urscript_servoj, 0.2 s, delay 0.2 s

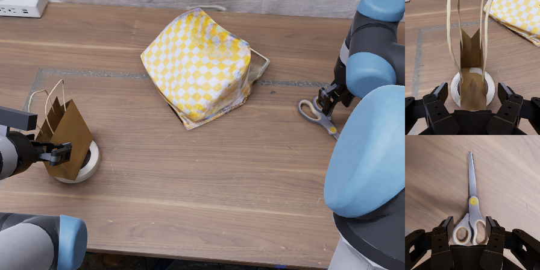R joints -192 -61 94 -124 -90 135, 649 -252 80, 0 0 -100, -55 84 0, 48. L joints -180 -87 145 -188 -97 8, 464 352 142, 63 -12 -76, -19 -98 0, 72. Camera 54 16 847, 54 4 -84, 7 -100 0
servoj([-3.3523, -1.0582, 1.6452, -2.1615, -1.5745, 2.3536]) # right
rq_move(112) # right
servoj([-3.1482, -1.5219, 2.5303, -3.2731, -1.6905, 0.1457]) # left
rq_move(38) # left

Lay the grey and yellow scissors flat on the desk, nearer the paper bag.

rq_move(111) # right
servoj([-3.1342, -1.6359, 2.5474, -3.1722, -1.6994, 0.1566]) # left
rq_move(37) # left
